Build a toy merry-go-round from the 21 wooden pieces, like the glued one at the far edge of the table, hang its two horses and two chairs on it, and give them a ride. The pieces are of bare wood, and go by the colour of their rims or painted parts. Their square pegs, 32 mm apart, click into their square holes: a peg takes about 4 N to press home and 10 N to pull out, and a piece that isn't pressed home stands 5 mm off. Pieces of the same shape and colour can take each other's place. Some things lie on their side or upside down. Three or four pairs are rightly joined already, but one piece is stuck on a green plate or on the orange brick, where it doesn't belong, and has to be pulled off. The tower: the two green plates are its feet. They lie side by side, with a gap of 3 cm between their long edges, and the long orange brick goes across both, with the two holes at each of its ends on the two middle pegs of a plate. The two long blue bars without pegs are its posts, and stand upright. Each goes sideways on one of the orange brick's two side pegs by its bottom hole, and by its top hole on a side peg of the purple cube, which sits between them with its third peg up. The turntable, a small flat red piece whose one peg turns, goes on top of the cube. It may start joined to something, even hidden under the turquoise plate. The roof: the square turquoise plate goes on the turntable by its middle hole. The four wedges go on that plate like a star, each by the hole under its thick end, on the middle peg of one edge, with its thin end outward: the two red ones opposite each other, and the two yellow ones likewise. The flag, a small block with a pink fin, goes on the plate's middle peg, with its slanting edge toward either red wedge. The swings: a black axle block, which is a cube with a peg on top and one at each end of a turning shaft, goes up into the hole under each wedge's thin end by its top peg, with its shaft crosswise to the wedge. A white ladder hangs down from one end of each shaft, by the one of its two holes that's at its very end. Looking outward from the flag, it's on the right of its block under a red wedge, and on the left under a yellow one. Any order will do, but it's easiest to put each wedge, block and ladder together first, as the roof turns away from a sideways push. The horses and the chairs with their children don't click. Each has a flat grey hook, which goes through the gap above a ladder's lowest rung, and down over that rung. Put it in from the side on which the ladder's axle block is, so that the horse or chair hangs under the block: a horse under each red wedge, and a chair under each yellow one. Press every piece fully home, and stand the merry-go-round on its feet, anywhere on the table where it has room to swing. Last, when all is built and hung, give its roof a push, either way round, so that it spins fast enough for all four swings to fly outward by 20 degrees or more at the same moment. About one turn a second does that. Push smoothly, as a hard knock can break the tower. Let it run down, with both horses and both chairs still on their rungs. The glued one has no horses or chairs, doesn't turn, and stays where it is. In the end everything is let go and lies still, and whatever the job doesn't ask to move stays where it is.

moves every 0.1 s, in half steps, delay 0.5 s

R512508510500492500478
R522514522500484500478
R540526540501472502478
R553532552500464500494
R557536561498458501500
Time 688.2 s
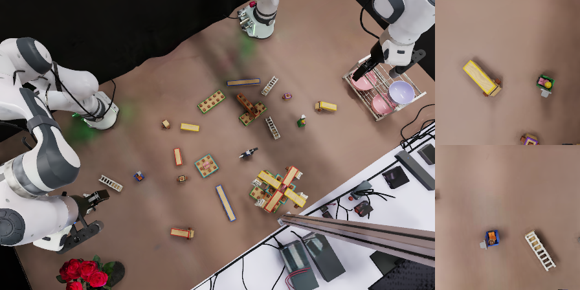C577 R396712251496599511414503449087e347665347 L634723371502600494420498440088e577668480

R555536566498456501500
R551534571496456502500
R546532571496454502500
R544532570495454503500
R542532566495454503500
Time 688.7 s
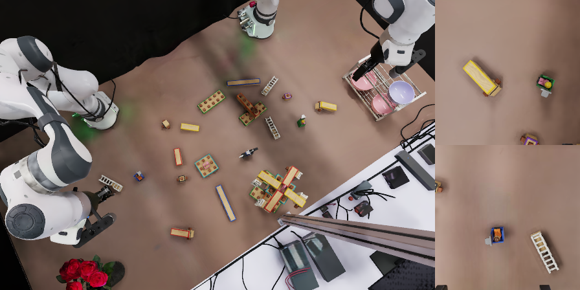C577 R402717256495599513421504439065e348665348 L634723371502600494420498440088e577668480

R541532564495454503500
R540532563495454503500
R542532562493454504500
R541532560493454504500
R542532562492454502500
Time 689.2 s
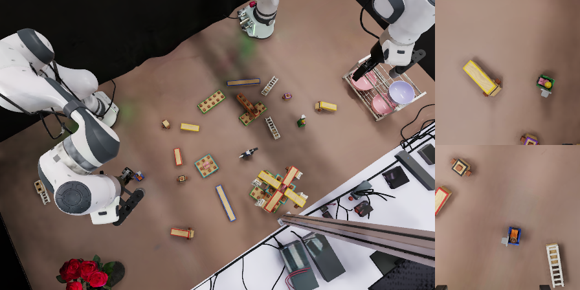C577 R416724267491599513441505420065e349665351 L634723371502600494420498440088e577668480

R543532559492454502500
R542532557492454502500
R542530557493454504500
R542530557495454503500
R546532555495454503500
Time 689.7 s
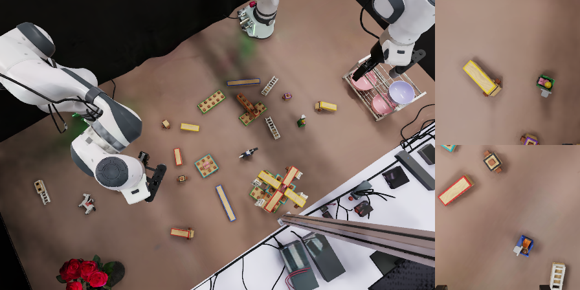C577 R427732279487599510465505406065e350664354 L634723371502600494420498440088e577668480

R548534552494454501500
R552536550494454501500
R554538549495454503500
R557540547495454503500
R560540548495454503500
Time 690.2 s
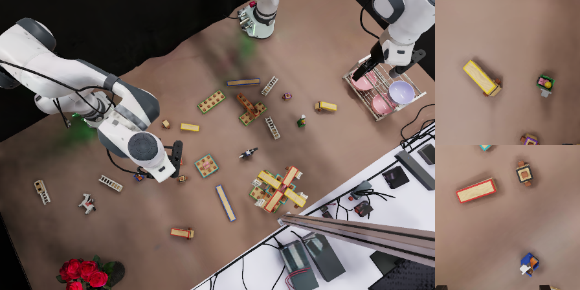C577 R438739292484599506492505400065e352664357 L634723371502600494420498440088e577668480

R563542547495454503500
R563542547496454502500
R563540547496454502500
R563540547496454502500
R565540546496454502500
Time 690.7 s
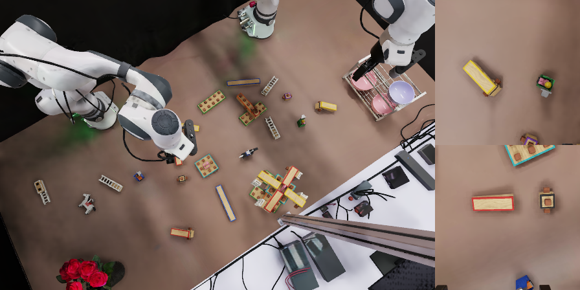C577 R448745303483599500520503402065e354665358 L634723371502600494420498440088e577668480

R568540547495452503500
R571538547496452502500
R573536548496454502500
R575534547496454502500
R557522530498466501500
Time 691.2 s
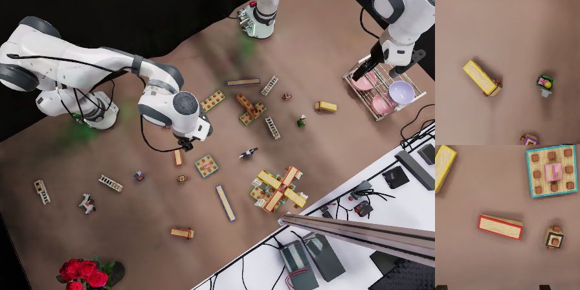C577 R460753315483598494546503411065e359666356 L634723371502600494420498440088e577668480

R555520526498468501500
R553518521497470499500
R553516521497472499500
R542512517497478499500
R538510514497482499500
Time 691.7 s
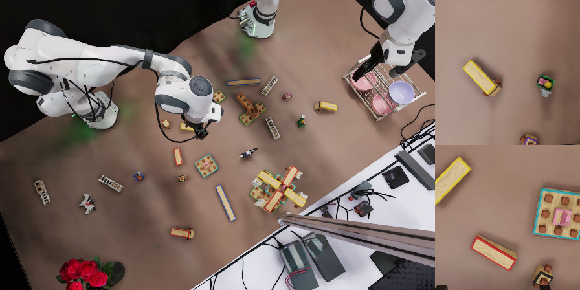C577 R470761326484598488569502427065e365668355 L634723371502600494420498440088e577668480

R535508512497482499500
R534506510497484499500
R533506508497484499500
R531504509497486499500
R530504507498486501500
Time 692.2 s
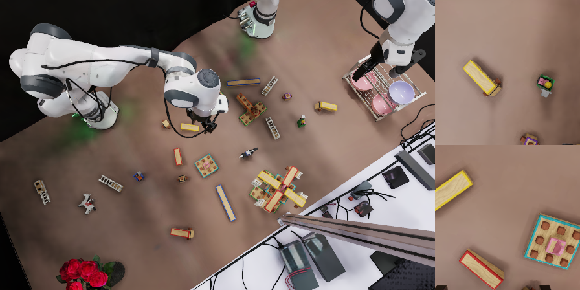C577 R476765331486598486579502439065e370670353 L634723371502600494420498440088e577668480

R530504507498486501500
R530504505497486499500
R526502503499490498500
R521500498499492498500
R518496496
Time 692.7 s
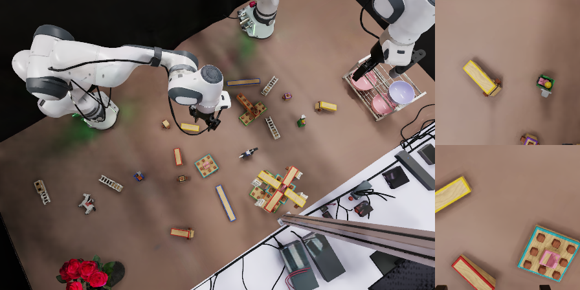C577 R480767334487598484583502445065e372671353 L634723371502600494420498440088e577668480

R515496495
R515496495
R515496495
R514496497
R511498499
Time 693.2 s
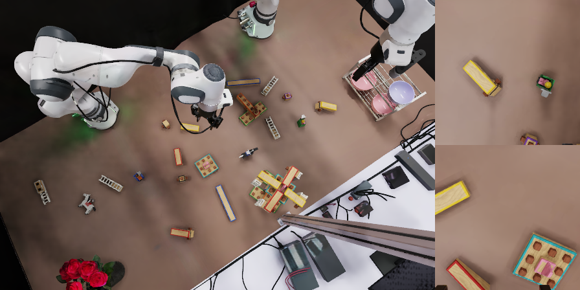C577 R482768336488598484586502449065e374672352 L634723371502600494420498440088e577668480

R504500500
hold
hold
hold
hold
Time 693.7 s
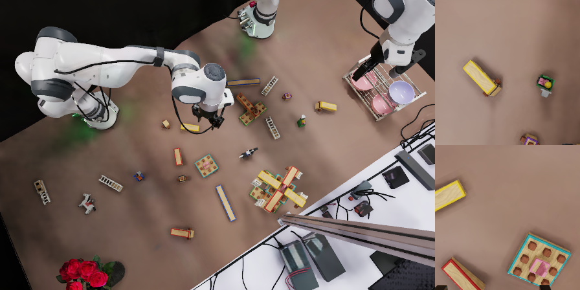C577 R483768335489598483587501450065e374673352 L634723371502600494420498440088e577668480

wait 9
R518510518498488501500
R538522535498476501500
R555534553498464501500
R571546565500460500500
R580554567502458499500
R584556565502456499500
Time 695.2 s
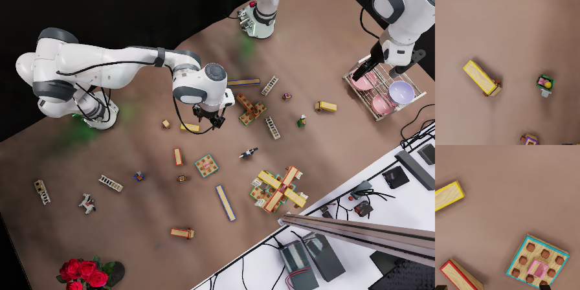C577 R484768335489598483587501451065e375673351 L634723371502600494420498440088e577668480

R585556563504456498500
R587554562504456498500
R585552563504458498500
R586550564504458498500
R585550567504456498500
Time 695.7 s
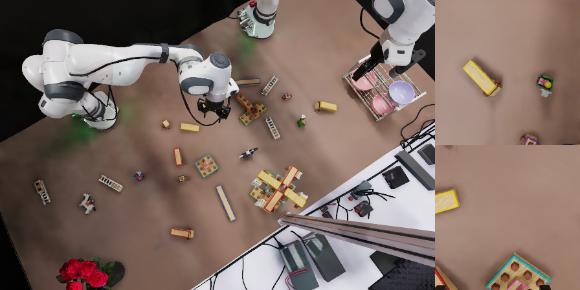C577 R490771343491597478595501469065e379675352 L634723371502600494420498440088e577668480

R585552567504456498500
R586552569503456496500
R586554569503456496500
R584554570503456496500
R582554571504456498500
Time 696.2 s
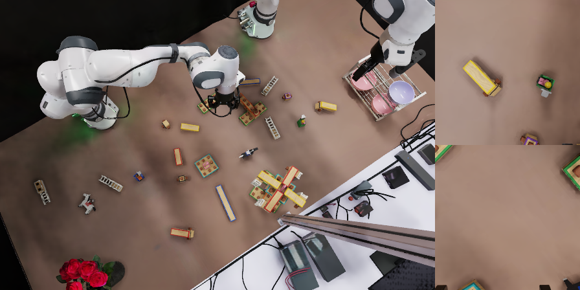C577 R503780355498597476600502499065e390683351 L634723371502600494420498440088e577668480

R582554571504456498500
R581552569504458498500
R567542554503470496500
R561538550503472496500
R555534544503474496500
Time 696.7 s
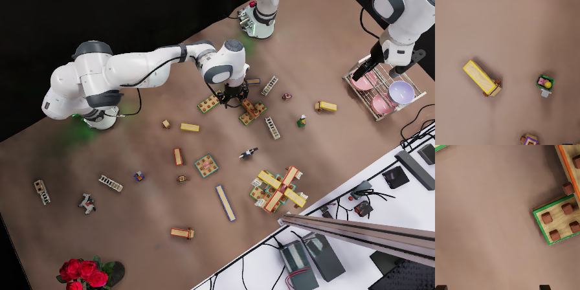C577 R515787366505597475596502527065e399692353 L634723371502600494420498440088e577668480

R552530541503476496500
R543526537503480496500
R539526534503484496500
R536524531503486496500
R533524530503486496500
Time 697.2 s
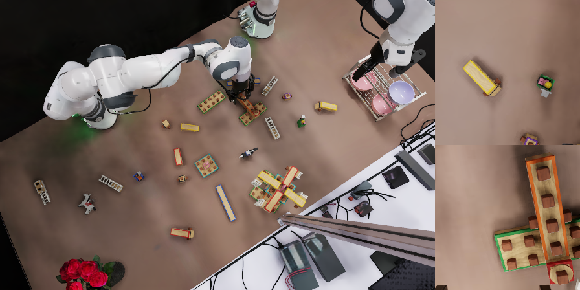C577 R525794375510597476588502547065e407701356 L634723371502600494420498440088e577668480

R532522529503486496500
R529520526504490498500
R528520524504490498500
R529520526503490496500
R523520524501490497500
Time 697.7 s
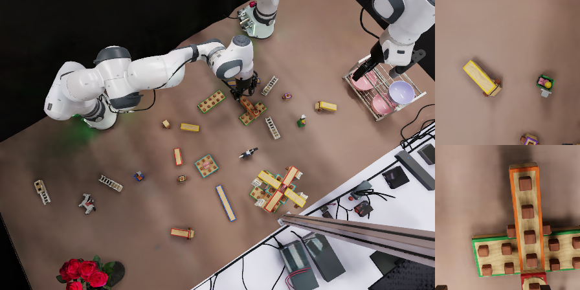C577 R530796379513597478583502556065e410706358 L634723371502600494420498440088e577668480

R520518521501492497500
R517516521501494497500
R515514517
R514512515
R513512513
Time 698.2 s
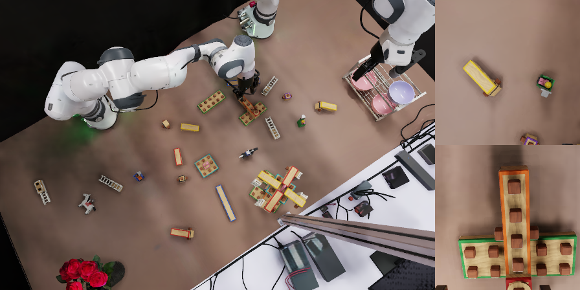C577 R533798381514597479579502561065e411709359 L634723371502600494420498440088e577668480

R513512512
R509510509
R506506504
hold
R501496497
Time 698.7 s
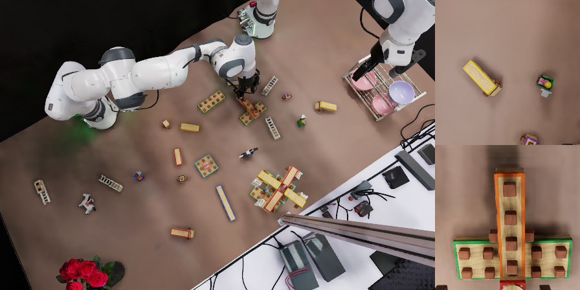C577 R534799383515597479578502563065e412710360 L634723371502600494420498440088e577668480

R499496498
R497496499
R497498499
R497498499
R497498499
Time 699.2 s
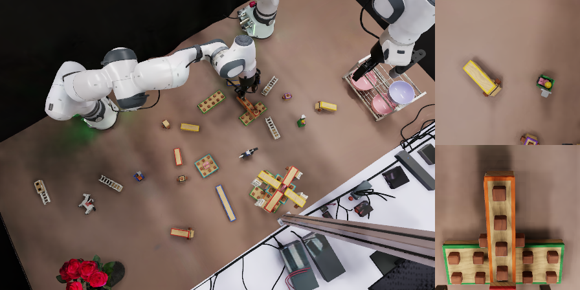C577 R535801384516597480577501563065e413712361 L634723371502600494420498440088e577668480

R497498499
R497498499
R497498499
R497498499
R497498499
R497498499
R497498499
R497498499
R497498499
R497498499
R492510506
R486520512
R479540521
R472556530
R471568532
R472576530
R479578521
R487578515
R495560512504504498500
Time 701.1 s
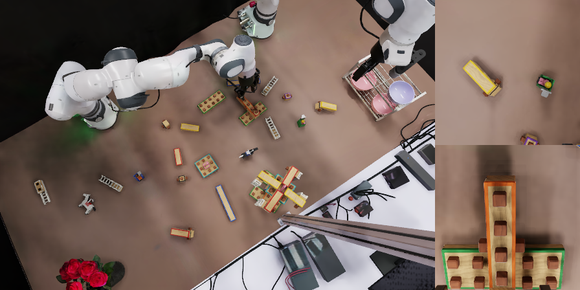C577 R534803386516597480577501564065e413712361 L634723371502600494420498440088e577668480

R503556505504504498500
R508552503503504496500
R510548502503506496500
R511540504503506496500
R511538504503506496500
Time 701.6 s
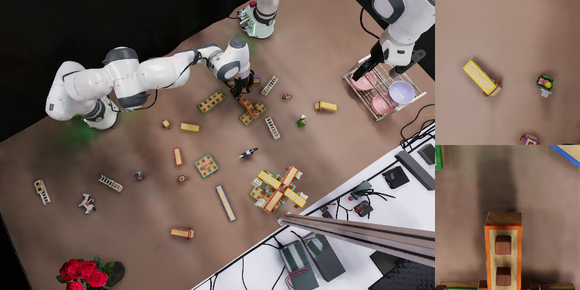C577 R530813390515597479576502565065e413713362 L634723371502600494420498440088e577668480

R513534504503504496500
R513532504503504496500
R514530506503504496500
R516528505503504496500
R516528505503504496500
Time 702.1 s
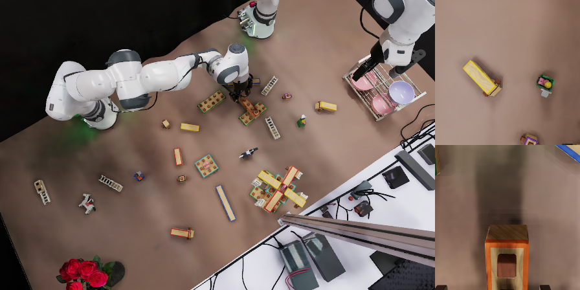C577 R529821389515597479576502565065e414716362 L634723371502600494420498440088e577668480

R517528507503506496500
R517526507503506496500
R515524508503504496500
R515520508503504496500
R513518509503504496500
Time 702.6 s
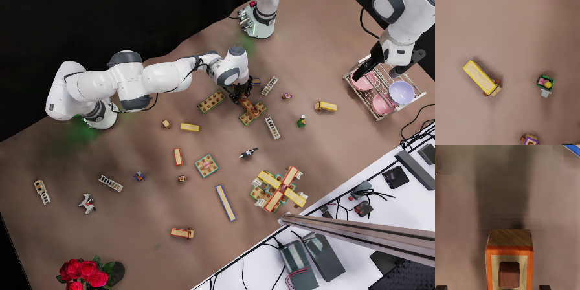C577 R529824388515597479576502565065e415717361 L634723371502600494420498440088e577668480

R513516507503504496500
R513514507503504496500
R513514507503504496500
R508512507
R504506504
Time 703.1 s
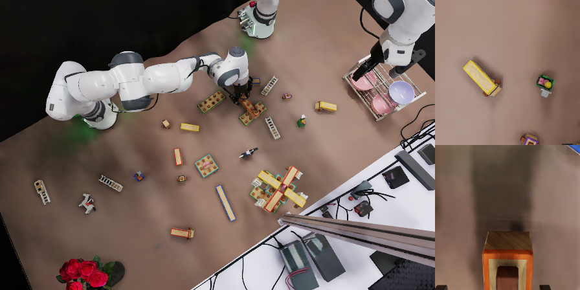C577 R530826388515597479576503565065e415719362 L634723371502600494420498440088e577668480

R502500504
R499496503
R498494501
R496496502
R495498498
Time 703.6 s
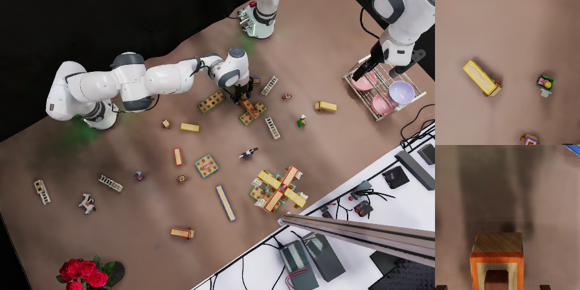C577 R531828388516596479577501564065e416721362 L634723371502600494420498440088e577668480

R495498498
R496498496
R496498496
R496498496
R494498496
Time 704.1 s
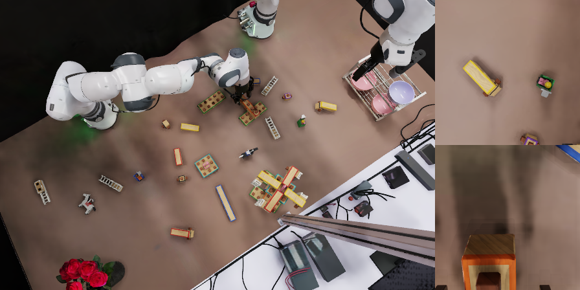C577 R532828389517597480577500563065e416721362 L634723371502600494420498440088e577668480

R495498498
R495500498
R495500498
R495500498
R496500500
R496498500
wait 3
R499496498
R499496498500500500460
R499496498500500500460
R499496498500500500460
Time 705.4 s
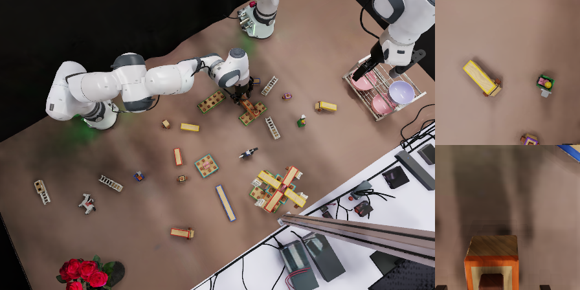C577 R531828389516597480577500563065e416721362 L634723371502600494420498440088e577668480

R497498499500500500460
R498498501500500500467
R498500501500500500467
R500500500500500500467
hold
hold
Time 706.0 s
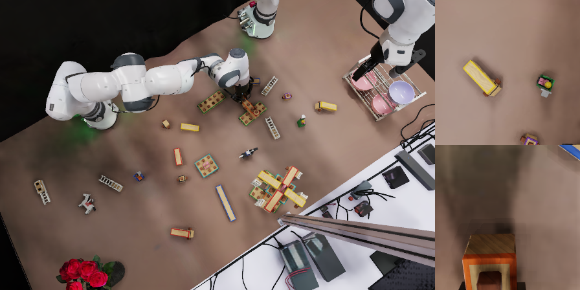C577 R531828389516597480578500563032e416721362 L634723371502600494420498440088e577668480

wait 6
R500480500
R500462500
R491442500
R482426500
R456432502
R433446500
R411464500
R395478501504504503490
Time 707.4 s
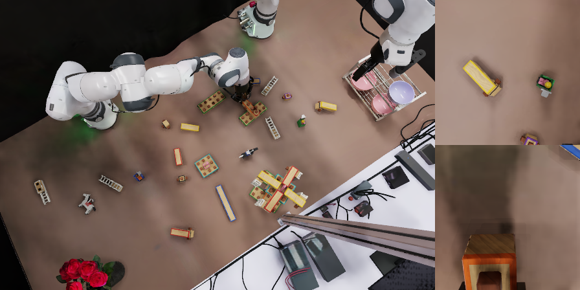C577 R531827389516597480577500563032e416721362 L634723371502600494420498440088e577668480

R391486501504504500490
R388488500
R390488499
R397486500
R427482501
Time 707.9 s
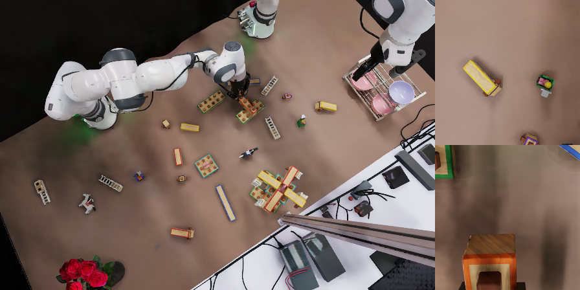C577 R524817388516596478577501564032e411709359 L634723371502600494420498440088e577668480

R438482502
R451480504503504496490
R456482506503504496490
R469482509504502496490
R476482510504502496490
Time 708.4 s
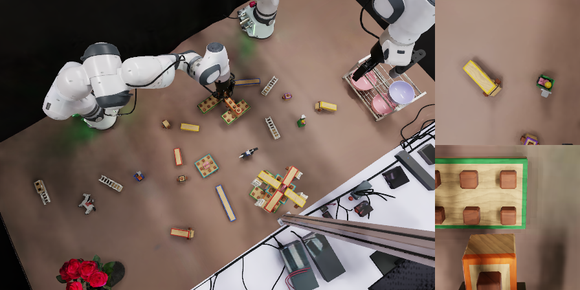C577 R505817387515597479578502563032e402695355 L634723371502600494420498440088e577668480

R484480508504502496490
R488480508504502496490
R491480509504502496490
R496480511505502493490
R497480513505502493490
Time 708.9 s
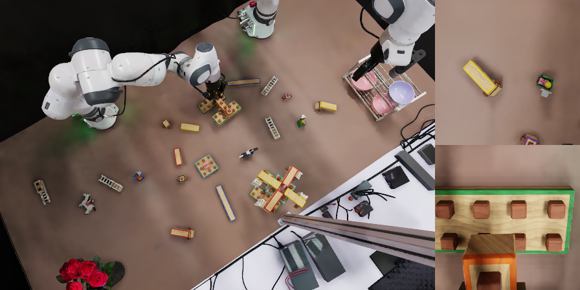C577 R494817387514597478578503562032e397689354 L634723371502600494420498440088e577668480

R497480513505502493490
R499480512504500496490
R505478511504500496490
R510478511504500494490
R514478511504502494490
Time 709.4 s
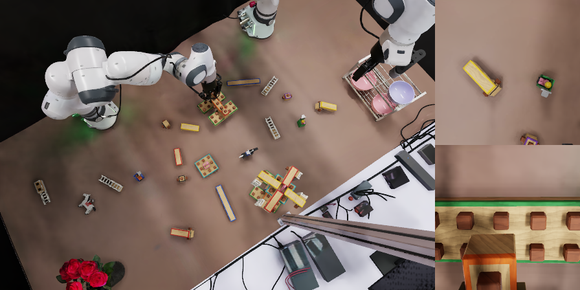C577 R489817386514597478578503562032e394686354 L634723371502600494420498440088e577668480

R515480513504502494490
R517480512504502494490
R517480512504500496490
R516482510504500496490
R513486507
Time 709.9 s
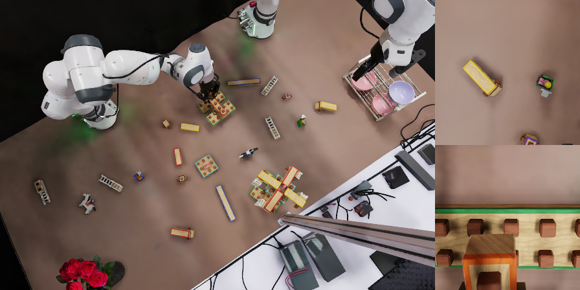C577 R487817386514597478578503562032e393685354 L634723371502600494420498440088e577668480

R507492505
R504498503
R502502504
R501504502
R501504502
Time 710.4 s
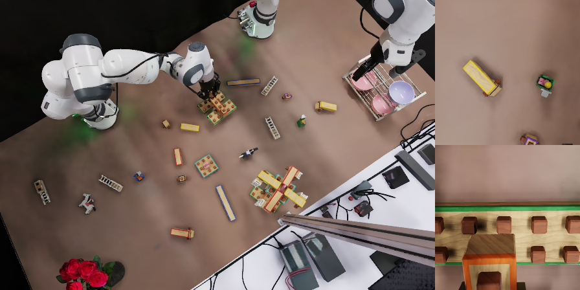C577 R488815387516596479578501562032e392684355 L634723371502600494420498440088e577668480

R501504502
R503502501
R503502501
R503502501
R503504501
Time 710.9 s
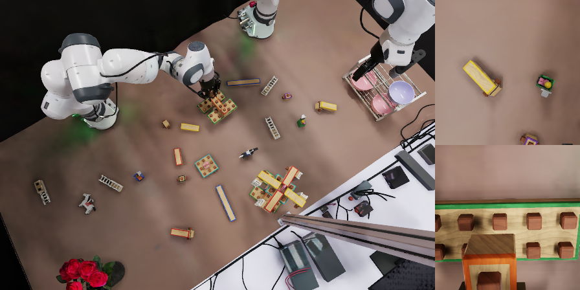C577 R489814387516596479579500561032e392684355 L634723371502600494420498440088e577668480

R503504501
R501504502
R501504502
R501504502
R501504502
R501504502
R501504502
R502514504
R500524504
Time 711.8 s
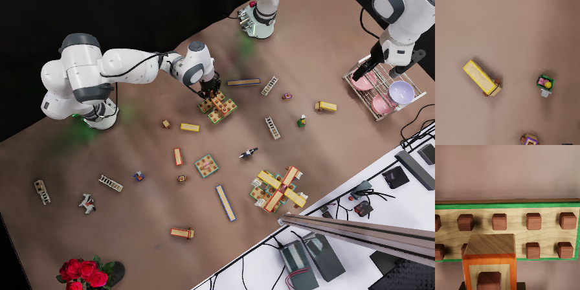C577 R489814387516597480579500562032e392684354 L634723371502600494420498440088e577668480

R500534504
R502538504499502498490
R507532501
R511528499496502496490
R513524498495502494490
R513516500494500492490
R513516498494500492490
R513516498494500492490
